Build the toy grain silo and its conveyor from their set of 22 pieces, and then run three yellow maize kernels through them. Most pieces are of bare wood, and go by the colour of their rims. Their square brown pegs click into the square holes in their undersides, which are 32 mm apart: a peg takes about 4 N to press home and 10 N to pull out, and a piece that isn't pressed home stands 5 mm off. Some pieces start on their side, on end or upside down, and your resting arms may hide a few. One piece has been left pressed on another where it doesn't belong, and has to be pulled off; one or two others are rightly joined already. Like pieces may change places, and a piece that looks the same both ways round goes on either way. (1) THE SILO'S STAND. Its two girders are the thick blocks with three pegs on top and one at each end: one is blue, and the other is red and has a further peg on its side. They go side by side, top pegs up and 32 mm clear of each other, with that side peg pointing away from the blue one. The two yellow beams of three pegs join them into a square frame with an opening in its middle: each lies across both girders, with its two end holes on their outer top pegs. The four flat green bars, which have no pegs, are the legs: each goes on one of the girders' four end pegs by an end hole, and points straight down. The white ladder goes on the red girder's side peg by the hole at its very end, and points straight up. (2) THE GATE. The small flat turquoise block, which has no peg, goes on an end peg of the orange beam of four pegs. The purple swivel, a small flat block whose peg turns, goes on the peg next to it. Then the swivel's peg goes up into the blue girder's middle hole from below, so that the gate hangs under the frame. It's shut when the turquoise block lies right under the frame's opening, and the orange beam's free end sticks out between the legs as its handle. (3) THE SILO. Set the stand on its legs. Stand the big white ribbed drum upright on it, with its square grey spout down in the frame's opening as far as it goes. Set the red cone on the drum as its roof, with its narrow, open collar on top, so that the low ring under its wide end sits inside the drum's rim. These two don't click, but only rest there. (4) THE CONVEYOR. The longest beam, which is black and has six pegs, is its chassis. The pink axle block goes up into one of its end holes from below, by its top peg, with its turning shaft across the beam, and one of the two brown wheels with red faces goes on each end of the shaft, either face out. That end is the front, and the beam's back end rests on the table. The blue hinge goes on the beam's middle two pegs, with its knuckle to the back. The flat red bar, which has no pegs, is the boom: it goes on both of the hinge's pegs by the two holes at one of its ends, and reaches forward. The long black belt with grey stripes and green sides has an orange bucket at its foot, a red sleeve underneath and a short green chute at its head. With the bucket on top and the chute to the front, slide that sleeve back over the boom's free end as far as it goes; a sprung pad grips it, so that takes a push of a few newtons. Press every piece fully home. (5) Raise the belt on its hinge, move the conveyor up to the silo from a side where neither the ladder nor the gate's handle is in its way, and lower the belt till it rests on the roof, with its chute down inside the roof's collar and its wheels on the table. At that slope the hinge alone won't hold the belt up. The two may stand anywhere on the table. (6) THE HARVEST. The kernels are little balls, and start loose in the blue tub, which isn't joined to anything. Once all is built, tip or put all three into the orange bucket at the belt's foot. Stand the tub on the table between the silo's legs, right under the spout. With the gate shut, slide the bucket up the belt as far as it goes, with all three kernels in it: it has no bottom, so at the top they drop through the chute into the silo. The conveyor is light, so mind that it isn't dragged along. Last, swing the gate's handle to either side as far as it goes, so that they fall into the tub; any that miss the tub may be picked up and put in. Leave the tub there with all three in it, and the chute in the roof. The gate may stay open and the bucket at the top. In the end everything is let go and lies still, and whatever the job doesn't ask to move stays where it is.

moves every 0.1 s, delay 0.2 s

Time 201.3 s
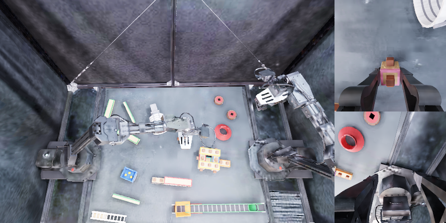C566 R605708345499600502594500534055 L514757324500600499499501600031

L496505498
L496504498
L497503498
L496504498
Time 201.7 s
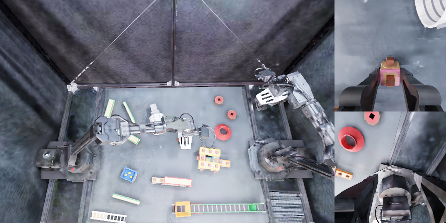C566 R605708345499600502594500534055 L514759324499600499499501600031

L497503498
L499501498
L499501498
hold
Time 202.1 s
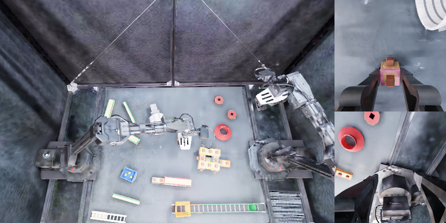C566 R605708345499600502594500534055 L513759323499600499500501600031

L499501498
L499501499500500500526
L499501499500500500526
L500501499500500500521
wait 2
L501499501
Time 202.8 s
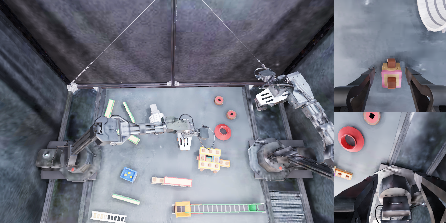C566 R605708345499600502594500534055 L513760323498600499500501600055

L500499501
L503496501
L505493502501500498500
R495501496501493499500 L505479501
R490503491501486499500 L504465501
R490504491501486499500 L504464501
R490504490502485499500 L499457503501498497500
